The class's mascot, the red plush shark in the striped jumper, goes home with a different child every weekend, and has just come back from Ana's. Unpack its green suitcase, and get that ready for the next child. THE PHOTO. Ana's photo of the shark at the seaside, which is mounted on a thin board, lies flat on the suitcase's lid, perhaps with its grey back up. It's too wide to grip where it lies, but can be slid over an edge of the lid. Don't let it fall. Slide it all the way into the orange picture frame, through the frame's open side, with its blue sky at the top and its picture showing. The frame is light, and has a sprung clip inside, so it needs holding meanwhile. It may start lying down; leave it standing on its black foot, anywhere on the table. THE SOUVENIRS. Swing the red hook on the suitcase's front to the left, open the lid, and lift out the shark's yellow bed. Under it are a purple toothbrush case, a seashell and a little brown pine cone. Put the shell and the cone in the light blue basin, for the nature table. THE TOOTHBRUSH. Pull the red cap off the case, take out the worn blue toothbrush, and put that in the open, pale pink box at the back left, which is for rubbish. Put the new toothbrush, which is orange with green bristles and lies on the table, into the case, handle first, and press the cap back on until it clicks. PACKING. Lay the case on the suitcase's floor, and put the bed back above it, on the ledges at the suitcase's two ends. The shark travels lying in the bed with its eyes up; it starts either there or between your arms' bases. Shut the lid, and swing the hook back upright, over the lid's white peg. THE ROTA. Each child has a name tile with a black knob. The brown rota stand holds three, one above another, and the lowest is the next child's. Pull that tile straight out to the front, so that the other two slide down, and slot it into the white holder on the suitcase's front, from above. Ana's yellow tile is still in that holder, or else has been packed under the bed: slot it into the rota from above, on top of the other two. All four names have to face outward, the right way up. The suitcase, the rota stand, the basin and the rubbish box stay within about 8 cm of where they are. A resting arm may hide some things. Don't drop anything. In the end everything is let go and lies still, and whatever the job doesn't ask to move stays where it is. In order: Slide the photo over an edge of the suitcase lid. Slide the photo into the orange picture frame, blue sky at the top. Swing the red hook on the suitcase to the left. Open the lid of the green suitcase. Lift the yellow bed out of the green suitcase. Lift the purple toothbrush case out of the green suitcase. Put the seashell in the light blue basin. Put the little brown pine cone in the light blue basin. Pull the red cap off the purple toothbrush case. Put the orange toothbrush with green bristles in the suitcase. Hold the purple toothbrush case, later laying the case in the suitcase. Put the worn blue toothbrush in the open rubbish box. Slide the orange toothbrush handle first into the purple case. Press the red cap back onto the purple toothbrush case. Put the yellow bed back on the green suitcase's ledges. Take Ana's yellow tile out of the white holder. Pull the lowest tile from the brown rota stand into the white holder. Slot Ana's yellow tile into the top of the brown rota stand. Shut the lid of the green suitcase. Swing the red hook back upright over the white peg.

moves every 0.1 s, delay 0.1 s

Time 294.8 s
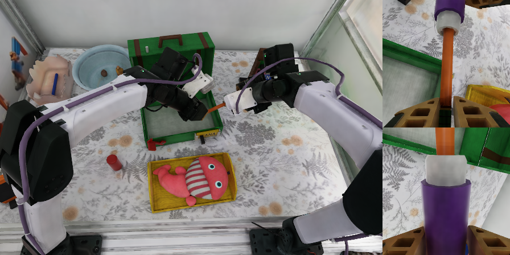C561 R549640356474584548461445574033 L520642341572569508544465417010

R474497492497494509490 L519482510507497496500
R474497492497494509490 L519482511507497496500
R474497492497494509490 L519483510507497496500
R474497492497494509490 L519482511507497496500
